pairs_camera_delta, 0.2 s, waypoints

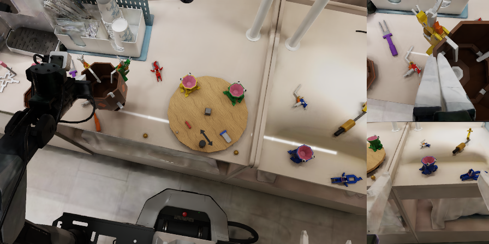R 351 291 694, 18 -90 39, 98 20 1, 98. L -282 -122 783, 7 -51 86, 100 5 -5, 4. Camera 935, 0 -28 -96

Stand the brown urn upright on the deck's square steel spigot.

L: position x=+36 y=+10 z=-2 rotation rx=+0.8 ry=+0.8 rz=+0.7 grip=-4
